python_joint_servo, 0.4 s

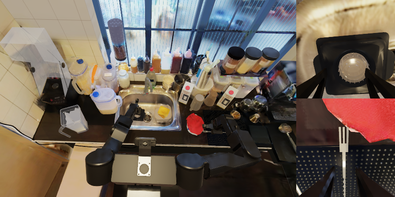R joints -43 66 57 -74 -3 74 15, 355 -498 207, 1 1 -100, 100 -1 1, 36. L joints 45 3 -23 21 16 4 -55, 568 120 47, 18 -1 -98, -14 -99 -1, 64. Camera -115 -19 1381, 54 2 -84, 4 -100 0
right.servo_j([-0.759, 1.158, 0.997, -1.284, -0.044, 1.292, 0.263])
right.gripper.move(0.036)
left.servo_j([0.785, 0.056, -0.409, 0.369, 0.287, 0.068, -0.953])
left.gripper.move(0.064)

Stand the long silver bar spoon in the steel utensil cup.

right.servo_j([-0.757, 1.153, 1.003, -1.274, -0.034, 1.285, 0.245])
left.servo_j([0.796, 0.069, -0.406, 0.347, 0.293, 0.052, -0.954])
left.gripper.move(0.065)
